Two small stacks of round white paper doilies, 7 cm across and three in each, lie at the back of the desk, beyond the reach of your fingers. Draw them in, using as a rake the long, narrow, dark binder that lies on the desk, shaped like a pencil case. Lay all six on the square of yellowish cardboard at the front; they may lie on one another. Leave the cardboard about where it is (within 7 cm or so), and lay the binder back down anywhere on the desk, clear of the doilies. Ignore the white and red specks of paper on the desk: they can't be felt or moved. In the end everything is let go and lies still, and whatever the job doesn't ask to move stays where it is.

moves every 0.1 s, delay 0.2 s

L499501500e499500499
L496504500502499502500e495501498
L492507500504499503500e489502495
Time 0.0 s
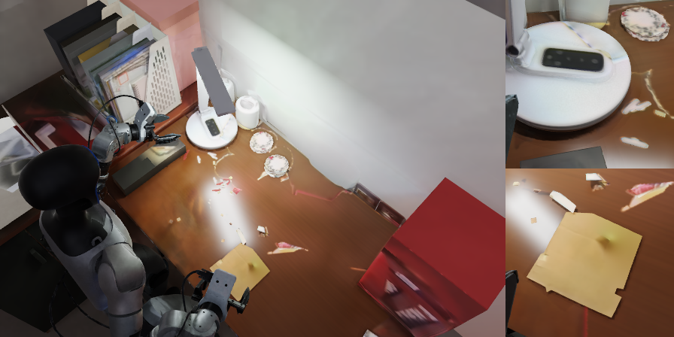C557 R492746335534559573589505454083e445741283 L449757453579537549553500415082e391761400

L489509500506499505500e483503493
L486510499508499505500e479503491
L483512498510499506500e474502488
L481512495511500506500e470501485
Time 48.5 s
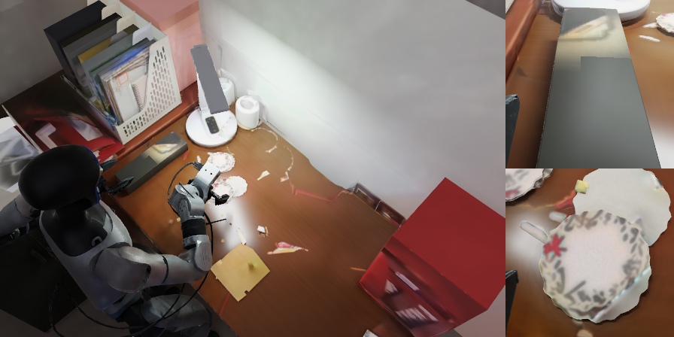C557 R480779415547572551575498434082e471748342 L412772425567517572573504432081e349744363

hold
hold
R501506502
R502512503
R504516504
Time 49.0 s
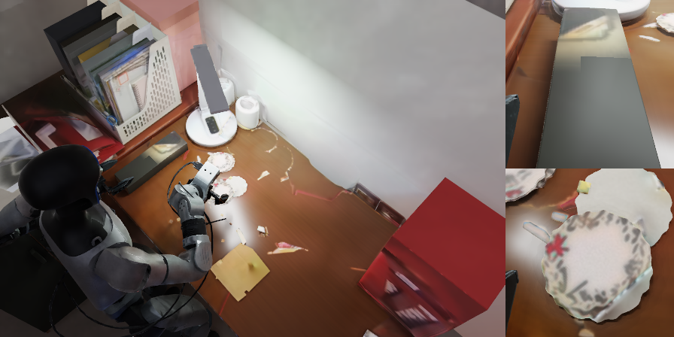C557 R479779415546572551575498434082e471748342 L412772425567517572573504432081e349744363

R505517504
R505515502
R504515500
R502517499
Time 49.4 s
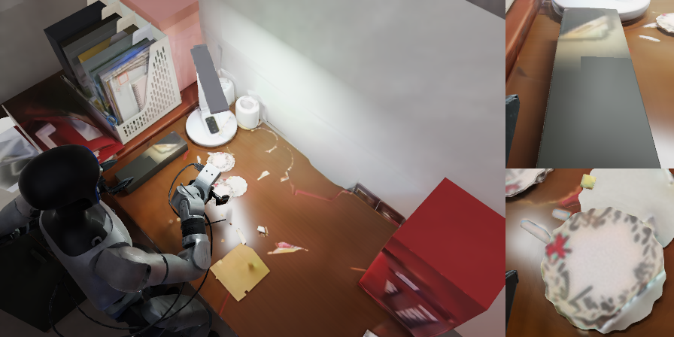C557 R480783417546572551575499434082e470749343 L412772425567517572573504432081e349744363

R503519499
R502514499
R503511499
R502510499
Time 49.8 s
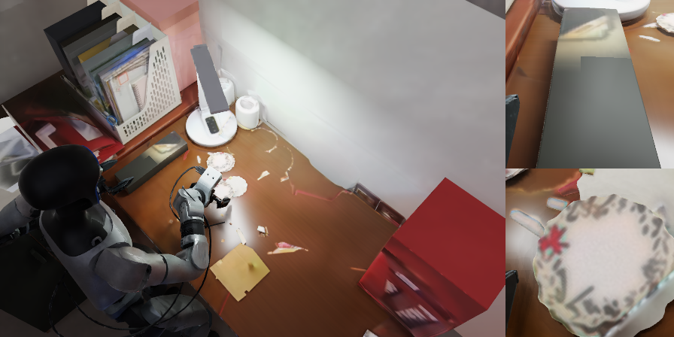C557 R480788417546572551575499434082e468750343 L412772425567517572573504432081e349744363

R502510498
R502511498
R501510498
R501511498
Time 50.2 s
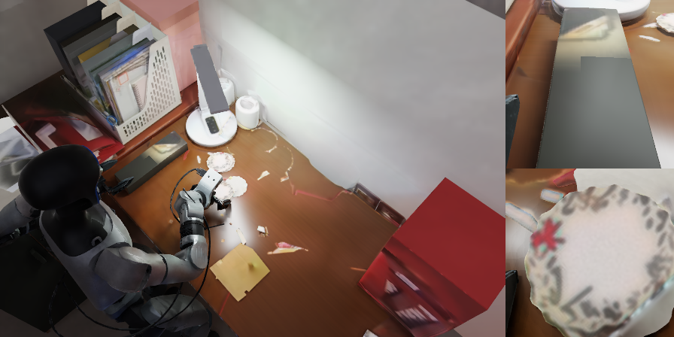C557 R481791418547572552575499434082e468750343 L412772425567517572573504432081e349744363

R500511496498499500460
R499510494497499500460
R496510495497499502460
R495510495497499502460
